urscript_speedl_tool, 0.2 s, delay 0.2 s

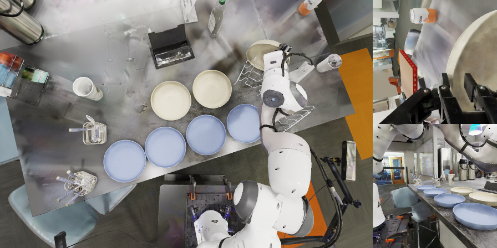R 463 765 412, 39 49 78, -23 87 -43, 28. Camera 988, 6 99 9, 100 -6 0

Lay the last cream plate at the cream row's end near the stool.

speedl(in_tool([0.001, 0.000, 0.002, 0.00, 0.00, 0.00]), a=5)
rq_move(174)
